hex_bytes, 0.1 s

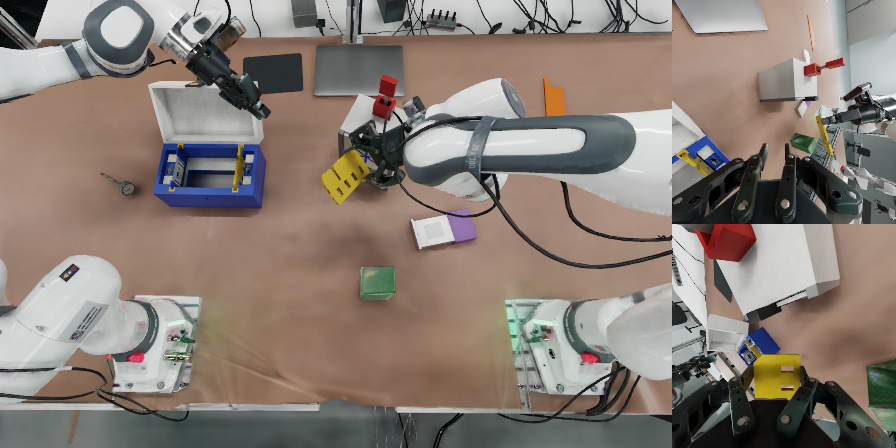R 28 678 363, -65 76 9, 55 55 -63, 72. L -188 645 484, 62 71 -34, 62 -71 -34, 28. Camera 933, -2 95 31, 100 2 0

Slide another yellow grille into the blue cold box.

7F57B084F8168167D9A24800800800800800800AA7
